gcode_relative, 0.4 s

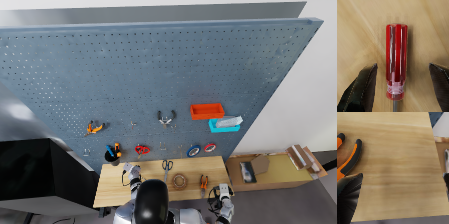R 190 -400 101, 77 -13 -62, 0 -98 21, 82. L 322 199 38, 26 25 -93, 87 -47 12, 50. Camera -47 -51 1145, 66 -1 -75, -2 -100 -1

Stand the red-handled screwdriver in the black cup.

T2 G91 G1 X1.4 Y1.9 Z-11.7 A0.3 B-0.1 C0.1 S49.5
